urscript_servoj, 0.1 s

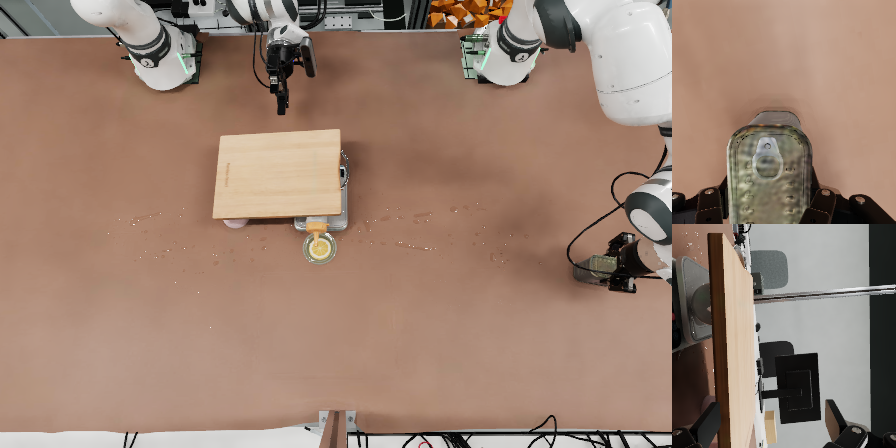R joints 84 29 14 -141 -85 80 84, 223 -146 164, 100 0 4, -4 -7 100, 85. L joints -25 47 44 -98 -40 128 -43, 645 676 64, 0 0 -100, 98 -21 0, 57. Camera 853 25 1063, -32 -2 -95, 0 100 -2
servoj([1.4586, 0.5018, 0.2437, -2.4636, -1.4760, 1.3923, 1.4730]) # right
rq_move(0) # right
servoj([-0.4402, 0.8245, 0.7662, -1.7086, -0.7019, 2.2309, -0.7467]) # left
rq_move(83) # left

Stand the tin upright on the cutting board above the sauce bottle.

servoj([1.4591, 0.5089, 0.2395, -2.4598, -1.4777, 1.3968, 1.4751]) # right
rq_move(203) # left
